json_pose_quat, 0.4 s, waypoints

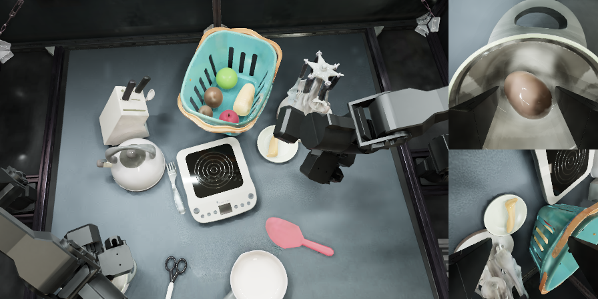R 59 -142 128, 39 42 -82, 19 83 52, 85. L -183 274 24, 0 0 -100, -95 -31 0, 62. Camera -251 23 823, 39 -2 -92, -7 -100 -1
{"right": {"position": [0.059, -0.142, 0.128], "rotation": [0.168, 0.145, 0.942, 0.251], "gripper": 0.085}, "left": {"position": [-0.183, 0.274, 0.024], "rotation": [0.000, 0.811, -0.585, -0.002], "gripper": 0.062}}

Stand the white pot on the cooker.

{"right": {"gripper": 0.086}, "left": {"position": [-0.183, 0.274, 0.036], "rotation": [-0.002, 0.794, -0.608, 0.002], "gripper": 0.063}}
